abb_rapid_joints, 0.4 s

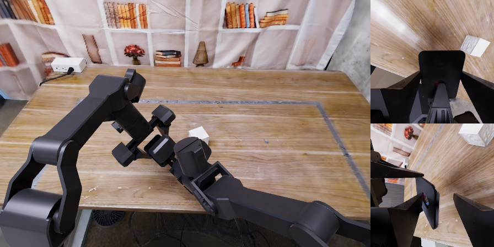R joints 41 109 63 16 6 71, 408 81 112, 72 49 -50, -17 -57 -80, 50. L joints -9 122 112 -71 21 -54, 428 115 128, 7 -38 -92, 67 -67 32, 60. Camera 50 28 644, 68 1 -73, 2 -100 0
T_ROB_R: MoveAbsJ [41.0,109.0,62.6,16.0,5.9,71.1], vmax, fine, tool0;
T_ROB_R: g_MoveTo 50.1;
T_ROB_L: MoveAbsJ [-9.2,122.4,111.6,-71.2,21.2,-53.7], vmax, fine, tool0;
T_ROB_L: g_MoveTo 60.1;

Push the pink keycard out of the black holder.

T_ROB_R: MoveAbsJ [41.0,107.2,60.1,15.7,6.5,71.1], vmax, fine, tool0;
T_ROB_R: g_MoveTo 50.0;
T_ROB_L: MoveAbsJ [-9.1,122.0,111.3,-71.1,21.2,-53.6], vmax, fine, tool0;
T_ROB_L: g_MoveTo 19.9;
